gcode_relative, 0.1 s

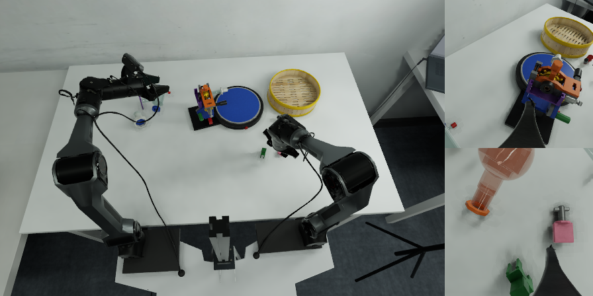R 285 -236 67, 19 -21 -96, -74 -67 0, 37. L 452 176 266, 47 -75 -46, -80 -58 13, 54. Camera -144 -4 924, 46 -1 -89, -6 -100 -1

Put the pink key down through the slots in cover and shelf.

T1 G91 G1 X0.0 Y0.0 Z0.0 A0.0 B0.0 C0.0 S37.4
T2 G91 G1 X0.0 Y0.0 Z0.0 A0.0 B0.0 C0.0 S55.1
